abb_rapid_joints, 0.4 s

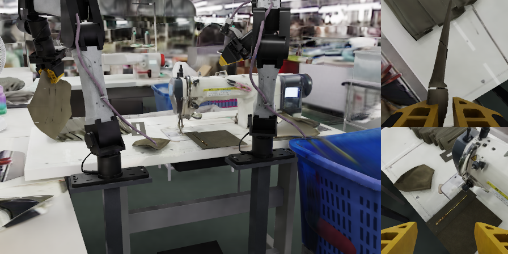R joints -28 59 71 -86 -48 -65, 202 -196 290, 52 57 -63, 72 -69 -4, 50. L joints 26 104 111 -90 14 60, 332 347 240, 21 -15 -97, -57 -82 1, 9. Camera -964 352 418, 91 -33 -27, -34 -94 0
T_ROB_R: MoveAbsJ [-27.8,59.0,71.1,-85.8,-48.3,-65.3], vmax, fine, tool0;
T_ROB_R: g_MoveTo 49.9;
T_ROB_L: MoveAbsJ [25.8,103.9,111.0,-90.1,13.7,59.8], vmax, fine, tool0;
T_ROB_L: g_MoveTo 8.8;

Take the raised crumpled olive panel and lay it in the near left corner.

T_ROB_R: MoveAbsJ [-28.9,59.6,76.0,-86.5,-39.0,-58.2], vmax, fine, tool0;
T_ROB_R: g_MoveTo 50.4;
T_ROB_L: MoveAbsJ [29.8,115.8,125.2,-91.2,13.5,55.5], vmax, fine, tool0;
T_ROB_L: g_MoveTo 0.0;
